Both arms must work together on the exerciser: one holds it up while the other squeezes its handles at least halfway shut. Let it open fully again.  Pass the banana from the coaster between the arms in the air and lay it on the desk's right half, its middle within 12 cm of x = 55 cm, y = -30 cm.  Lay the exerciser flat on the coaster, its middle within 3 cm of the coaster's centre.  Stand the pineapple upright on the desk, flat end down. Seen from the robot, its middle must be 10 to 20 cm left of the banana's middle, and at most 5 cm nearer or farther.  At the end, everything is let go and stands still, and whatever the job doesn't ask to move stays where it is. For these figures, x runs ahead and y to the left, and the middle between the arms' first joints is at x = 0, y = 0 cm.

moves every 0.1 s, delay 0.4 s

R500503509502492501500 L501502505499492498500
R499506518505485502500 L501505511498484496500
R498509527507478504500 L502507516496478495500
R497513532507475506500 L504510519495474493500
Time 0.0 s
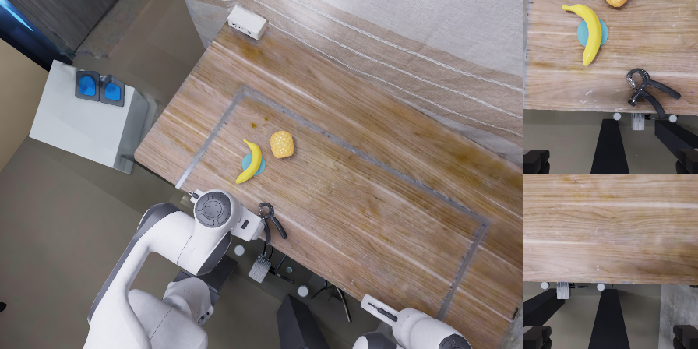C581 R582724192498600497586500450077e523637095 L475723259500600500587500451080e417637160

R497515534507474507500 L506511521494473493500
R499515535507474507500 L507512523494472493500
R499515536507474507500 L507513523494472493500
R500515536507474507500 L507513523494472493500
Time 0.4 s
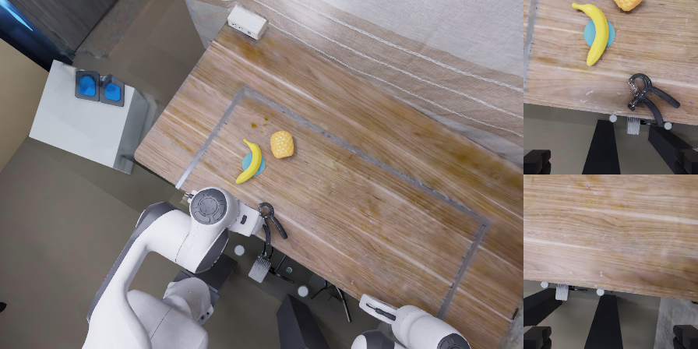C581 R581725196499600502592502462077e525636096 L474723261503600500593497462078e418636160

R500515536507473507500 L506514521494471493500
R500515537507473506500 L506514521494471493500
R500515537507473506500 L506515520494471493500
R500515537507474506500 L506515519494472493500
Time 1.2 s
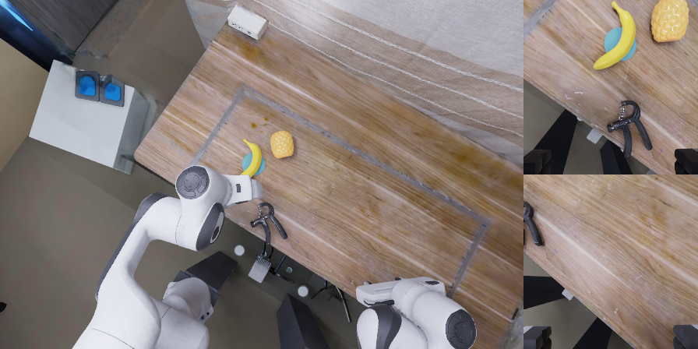C581 R580731213485598513598513514077e540631109 L476728271518598497597483516078e425632170

R502516537507473505500 L504521513494471494500
R502517537507473505500 L503523512494471494500
R501516537507473505500 L503524510494472494500
R501516536506473505500 L502526508494472494500
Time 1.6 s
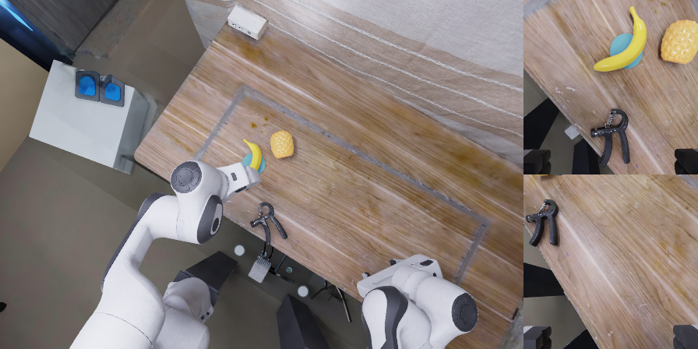C581 R579733222477596515590515540077e544630118 L477732275525597498588478541079e427631175

R500516536506473505500 L501526507495471494500
R500515536506473505500 L501527507495471494500
R500516536506473505500 L501526506495471494500
R500516536506473505500 L502526505495472494500
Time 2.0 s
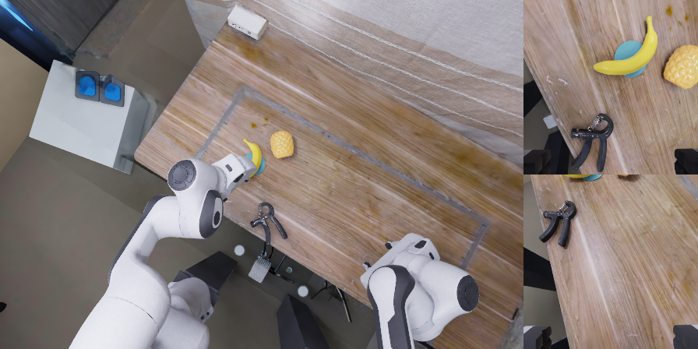C581 R579736231470594517576513563077e547631130 L478736279531595501572475565079e429630180

R501516537506473506500 L503526505495472494500
R500516537506473506500 L504526505495472494500
R500516537507473506500 L504526505494472494500
R500516537507473506500 L503527505494472495500
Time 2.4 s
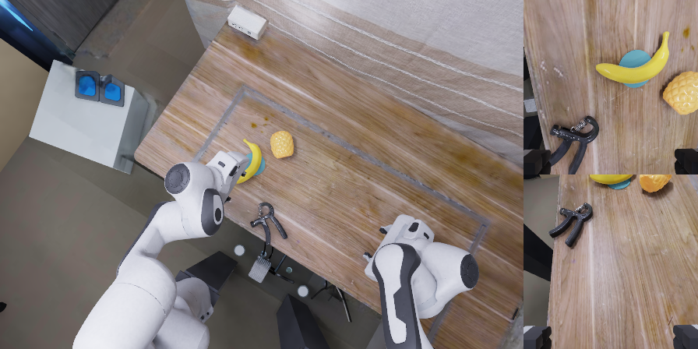C581 R578739240462592515557510582077e548633141 L477742282537593506550474583079e431630185

R500517537507473506500 L502527506494472495500
R501517537507472506500 L502527506494472495500
R502514528505480505500 L502526507495472495500
R502511520503488504500 L503525509495472495500
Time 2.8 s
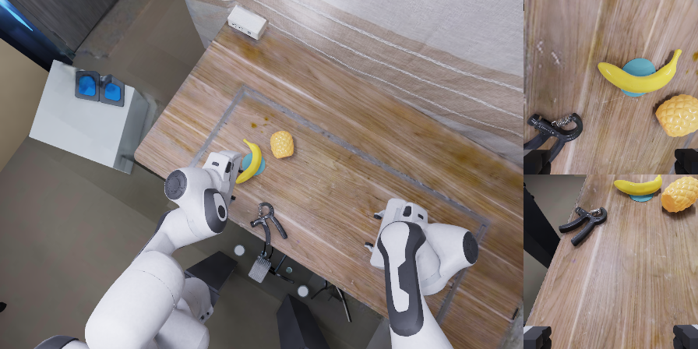C581 R578742248456589510533506594077e550636153 L478747284541590513524476594079e433630190

R502507511501494503500 L503525511495472496500
R501504506500497503500 L504525512495473496500
R500502504500498503500 L503526513495473496500
R500502503500498503500 L503526513495473496500
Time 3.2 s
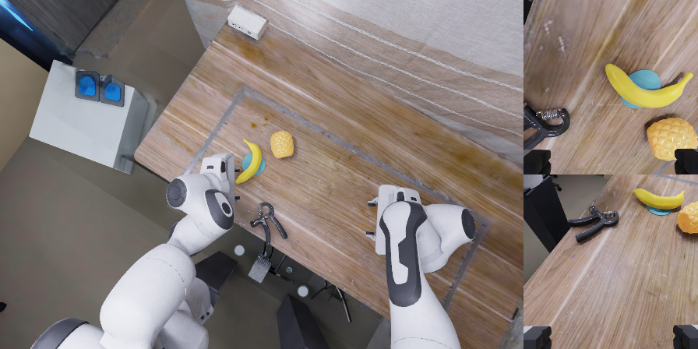C581 R577745256451587505511501599077e551641162 L477753284543588520496480598079e437630196

R500502503 L503527513495474496500
R500503503 L503527512495474497500
R500503502 L503526511496476497500
L503524510496479498500
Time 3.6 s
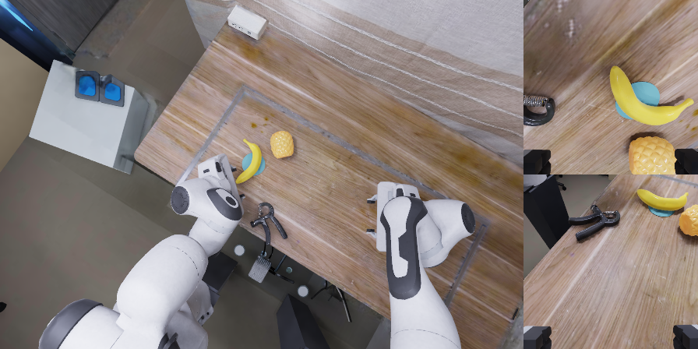C581 R578746258450587503507500600077e552643165 L478758287542587527467487594079e441632202

L503521509497482499500
L503517508498488501500
R500498499 L502515507498489501500
R500498499 L502514506498489501500
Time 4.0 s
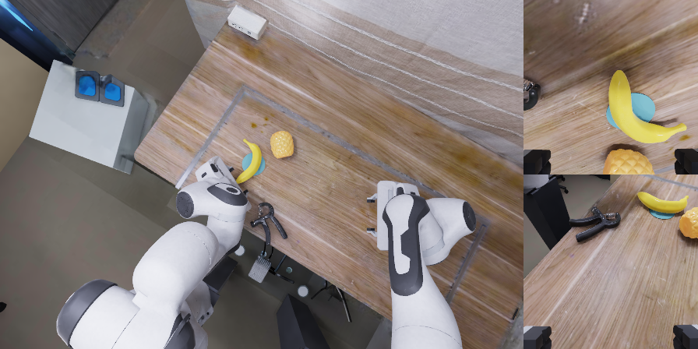C581 R578747259449586503506500600077e552643166 L478764289540585534443494582079e445634209

R500498499 L501515506497488500500
R499499499 L500515506497487500500
R499499498 L500513505498491501500
R499499498 L500511504499494502500
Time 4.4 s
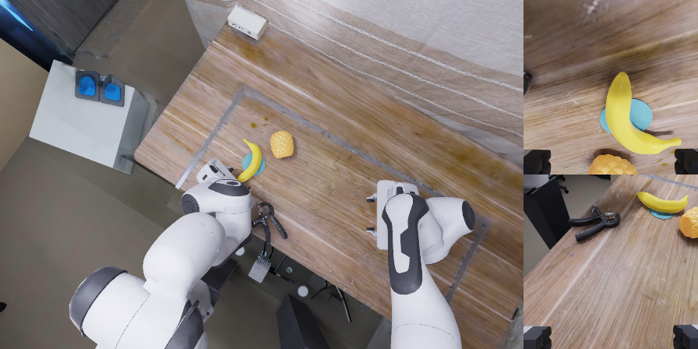C581 R578747259449586503506500600077e552644167 L478767290538585537432498574079e448636214

R499499498 L500508503499497503500
R499499498 L500507502500499503500
R499499498 L500506502500499503500
R499499498 L500505501500499503500
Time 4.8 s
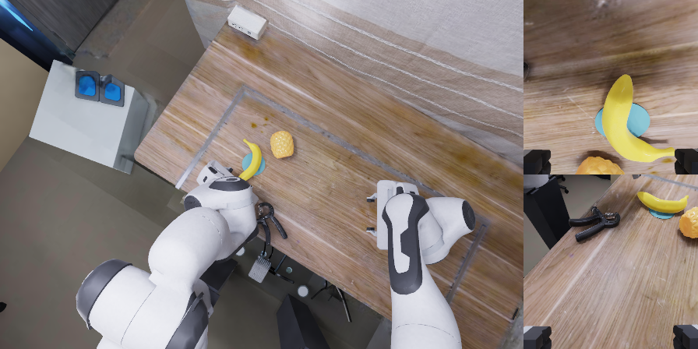C581 R578747259449586503506500600077e552644167 L478769291536585539425502566079e449637216

R499499498 L500505501
R499499498 L501504501
L500502501
hold
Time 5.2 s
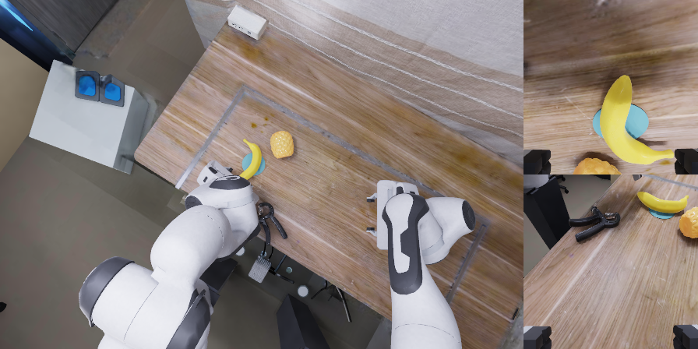C581 R578747259449586503506500600077e552644167 L478770292535585540424501565079e450638218

hold
hold
hold
hold
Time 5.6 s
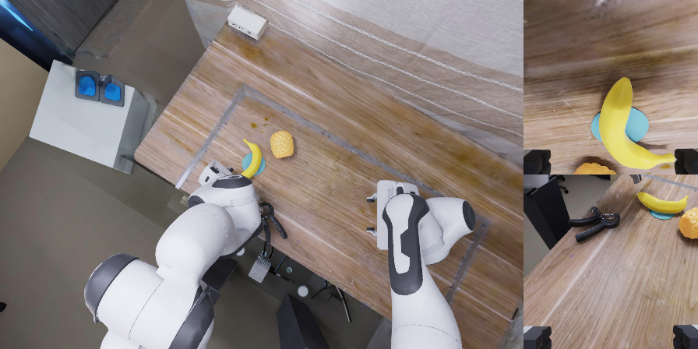C581 R578747259449586503506500600077e552644166 L479772292533586539423500564079e452638219

hold
hold
L505512505
L510524511500499500500
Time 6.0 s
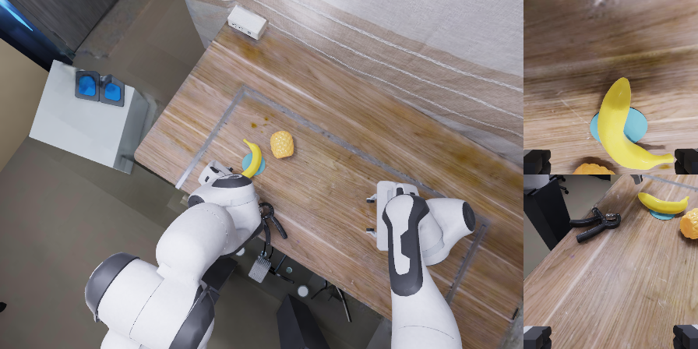C581 R578747258449586503506500600077e552643166 L478772292533586540423499564079e452639219

L513535516
L512532515
L512534516499500499500
L511530516
L511527516
L510524514
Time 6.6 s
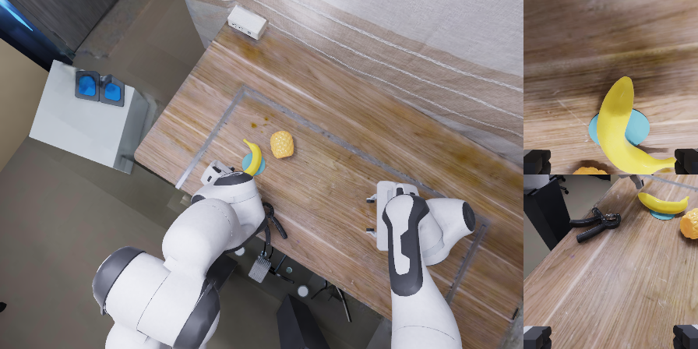C581 R578747258449586503506500600077e552643166 L480775294532586540423499563079e454641222

L509521512
L508518510
L507516509
L506514508
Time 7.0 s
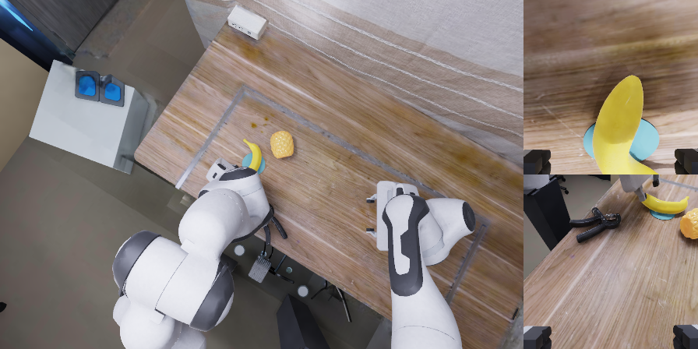C581 R578747258449586503506500600077e552643166 L483783297531587539422499563079e459646228

L506513508
L506513507
L506511506
L505509505
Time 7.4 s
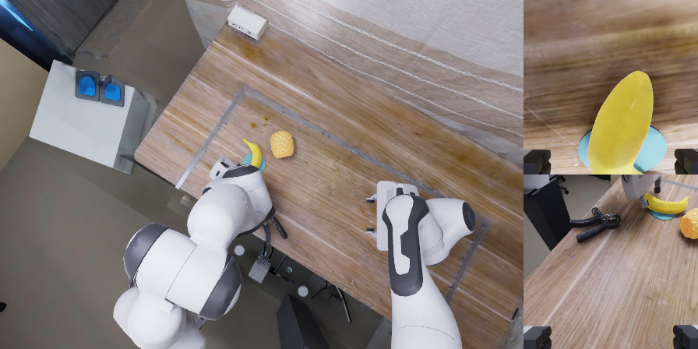C581 R578747258449586503506500600077e552643166 L484787299531587539422499563079e462649232

L504507504
L503505504
L503504503
L502503502
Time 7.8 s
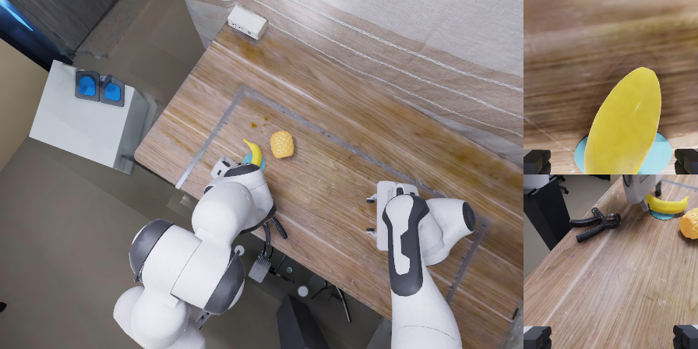C581 R578747258449586503506500600077e552643166 L485789300531587539422499563079e464651233

L502502501
hold
hold
hold
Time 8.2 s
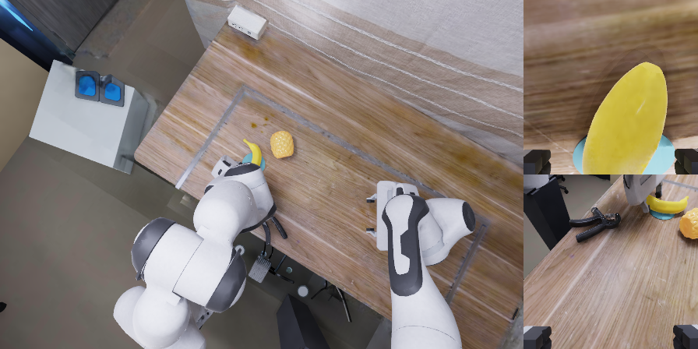C581 R578747259449586503506500600077e552643166 L485790301532586540422500563079e464652234

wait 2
L499500500500499500460
L499500500500499500460
L500500500500499500460
L500500500500500500460
L500500500500500500467
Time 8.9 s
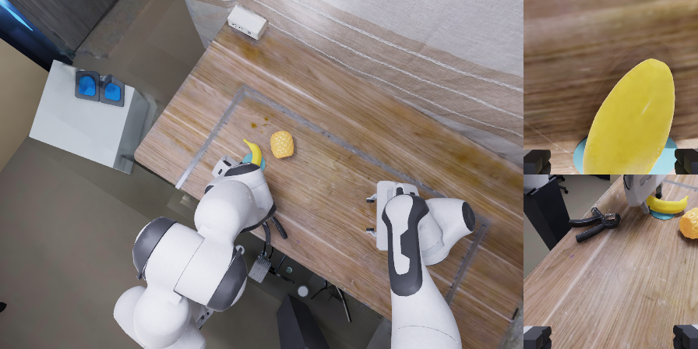C581 R578747259449586503506500600077e552643166 L486791301532586540423500563072e464652234

L500500500500500500469
L500500500500500500469
L500500500500500500469
L501485499
